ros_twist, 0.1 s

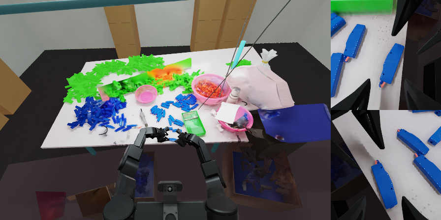R 545 -66 52, 39 60 -69, 83 -56 -1, 46. L 565 12 52, 13 -70 -70, -98 -19 0, 47. Camera -50 2 1146, 64 2 -77, 0 -100 -3

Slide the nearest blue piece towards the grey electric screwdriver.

right_twist: {linear: {x: -0.006, y: 0.003, z: -0.001}, angular: {x: 0.00, y: 0.00, z: 0.00}}
right_gripper: {position: 0.046}
left_twist: {linear: {x: 0.000, y: 0.000, z: 0.000}, angular: {x: 0.00, y: 0.00, z: 0.00}}
left_gripper: {position: 0.046}
